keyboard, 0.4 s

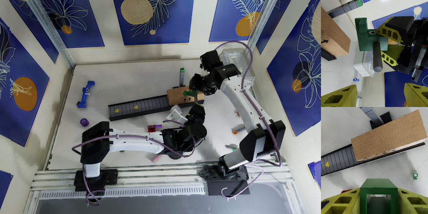R 143 693 534, -26 87 43, 94 33 -9, 32. L 126 685 414, 30 18 94, 33 -94 7, 48. Camera 941, -3 85 53, 100 3 0

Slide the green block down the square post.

R> x12 L> d3 f5 w24
